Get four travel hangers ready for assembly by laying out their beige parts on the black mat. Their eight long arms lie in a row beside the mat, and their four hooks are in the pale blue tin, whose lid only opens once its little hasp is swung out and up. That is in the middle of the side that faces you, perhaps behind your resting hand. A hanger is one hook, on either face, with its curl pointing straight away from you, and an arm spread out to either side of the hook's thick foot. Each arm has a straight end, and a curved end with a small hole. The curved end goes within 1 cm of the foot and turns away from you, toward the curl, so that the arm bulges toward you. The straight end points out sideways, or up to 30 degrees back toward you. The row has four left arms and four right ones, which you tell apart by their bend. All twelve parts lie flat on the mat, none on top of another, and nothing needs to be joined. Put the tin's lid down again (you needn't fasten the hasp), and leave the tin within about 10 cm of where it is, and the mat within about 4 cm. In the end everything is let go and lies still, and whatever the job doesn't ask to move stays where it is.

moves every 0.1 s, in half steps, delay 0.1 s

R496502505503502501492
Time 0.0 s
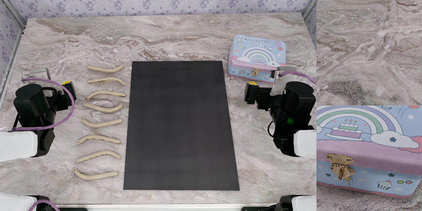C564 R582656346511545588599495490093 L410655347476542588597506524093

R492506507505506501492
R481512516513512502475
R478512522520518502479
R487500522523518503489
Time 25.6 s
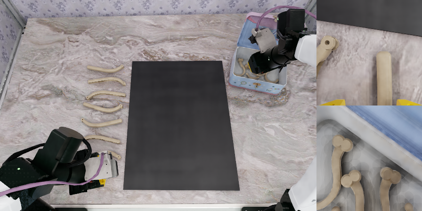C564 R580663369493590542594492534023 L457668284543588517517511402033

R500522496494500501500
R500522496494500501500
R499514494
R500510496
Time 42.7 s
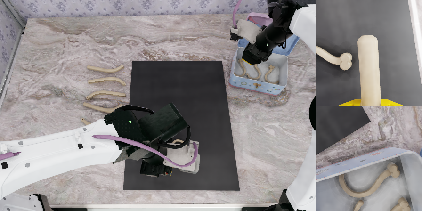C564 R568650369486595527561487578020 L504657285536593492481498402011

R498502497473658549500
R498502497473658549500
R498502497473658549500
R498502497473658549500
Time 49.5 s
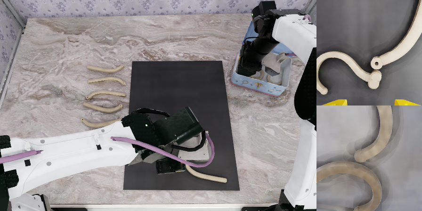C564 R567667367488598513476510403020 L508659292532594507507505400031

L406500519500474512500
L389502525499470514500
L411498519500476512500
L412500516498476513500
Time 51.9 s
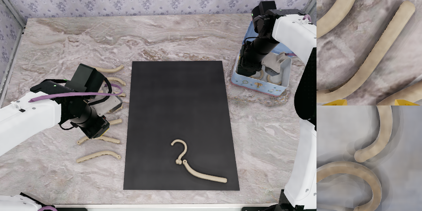C564 R567667367488598513476510403020 L449663318504598518571510430031

L476508468489374486500
L476508468489352481500
L476508468488342479500
L476508468488336479500
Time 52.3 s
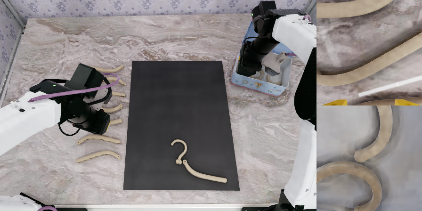C564 R567667367488598513476510403020 L449663317504598519597501476031

L476508468487334478500
L474508469488332477500
L474508469488332477500
L476508468488330477500
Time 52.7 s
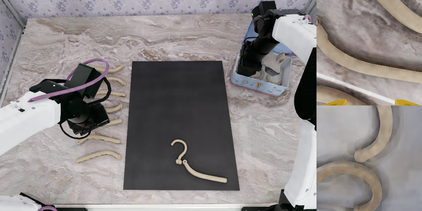C564 R567667367488598513476510403020 L449663317504598519585487550031

R500506500 L476508468488330477500
R501514497497500499500 L476508468488330477500
R501522497496500500500 L475514466486376488500
R500524500496500500500 L474518464485422498500
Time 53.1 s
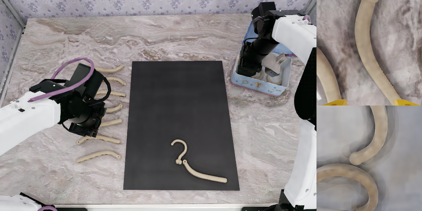C564 R567668367488599512476509403020 L450663316503598520523480595031

R499530498493500500500 L473522463483458503500
R501534497493500500500 L473524463484478508500
R501536497493500500500 L474526460482488509500
R500536496493500500500 L474528460480492510500
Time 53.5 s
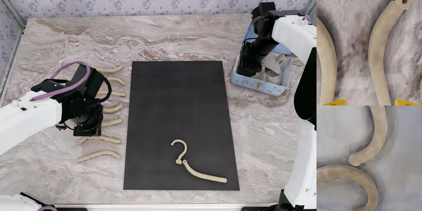C564 R567668367488599512476508403020 L450664316502598518500482598031

R500536496491500501500 L473530458479494512500
R500536496493500500500 L474526460481496511500
R501536497493500500500 L473518463485496509500
R501532497493500500500 L474512464486496508500
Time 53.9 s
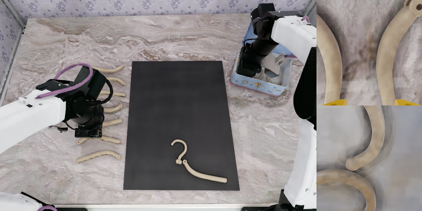C564 R567669366488599511476508403020 L450667315501599515499485599031

R501530497493500500500 L474512464486498508500
R501530497493500500500 L474512464486498508500
R499528498493500500500 L474512464486498508500
R500524500 L478510467488498507500
R499510503 L482506474491498508500
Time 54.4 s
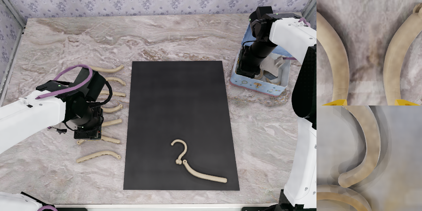C564 R567672366488599508476505403020 L448668314500599512498488599031

R500502504 L489500486496500505500
R500502504 L494498494
R500502504 L496496498
L498496501
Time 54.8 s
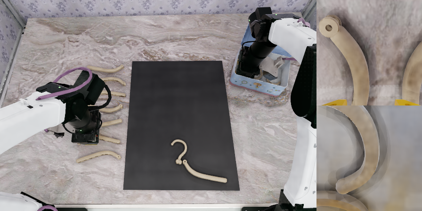C564 R567673366488599507476504403020 L446669311497600508498492600031

L499496503
L500496504
L502496503
L502494503
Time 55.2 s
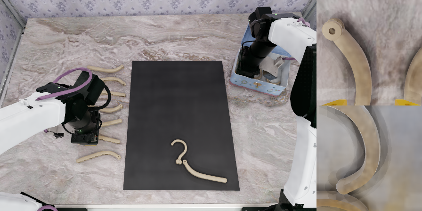C564 R567673366488599507476504403020 L446669310497600508498492600031

L502496503
hold
hold
hold
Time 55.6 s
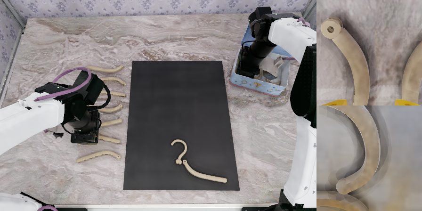C564 R567673366488599507476504403020 L446669311497600509498491600031

L498514497494500501500
L498526492489500504500
L496534489485500507500
L496538486484500508500
L494534487485500507500
L497528490489500504500
L497526490489500504500
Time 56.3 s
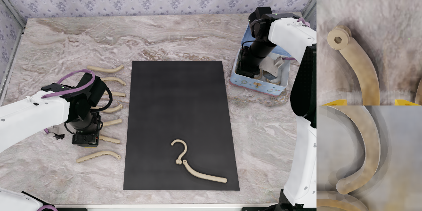C564 R567673366488599507476504403020 L446672309494600503498497600031

L496528489489500504500
L498520492490500503469
L500512496494500501469
L502506499498500501488
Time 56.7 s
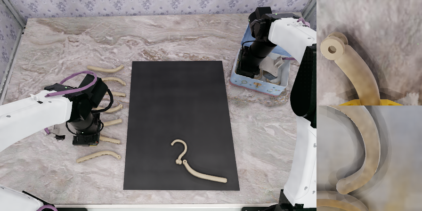C564 R567673366488599507476504403020 L445674308493600501498499600011

L503502501500500500489
L503490505503500498489
L506478510509500495489
L526452508516506492490
L543430502520512490490
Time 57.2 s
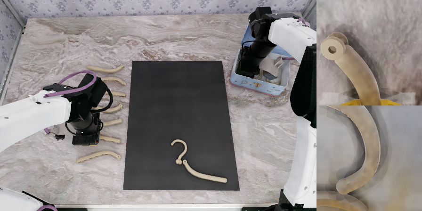C564 R567673366488599507476504403020 L446672309494600503498497600011

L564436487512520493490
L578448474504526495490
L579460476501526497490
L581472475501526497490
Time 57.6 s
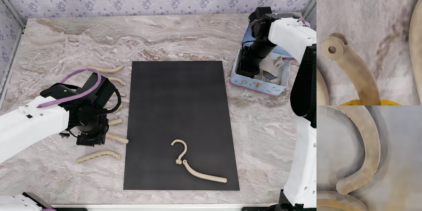C564 R567673366488599507476504403020 L455664307499599511510489599011

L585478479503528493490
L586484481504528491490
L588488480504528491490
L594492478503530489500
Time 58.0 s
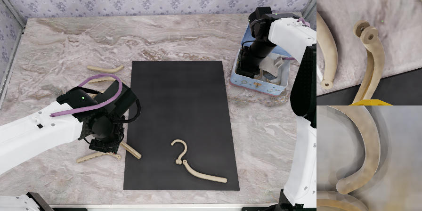C564 R567673366488599507476504403020 L467660302504599513528487595000

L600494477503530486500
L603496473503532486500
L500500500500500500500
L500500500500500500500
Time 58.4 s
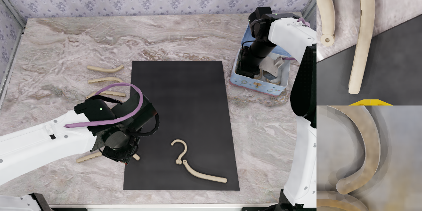C564 R567673366488599507476504403020 L476660296507599513541485590000

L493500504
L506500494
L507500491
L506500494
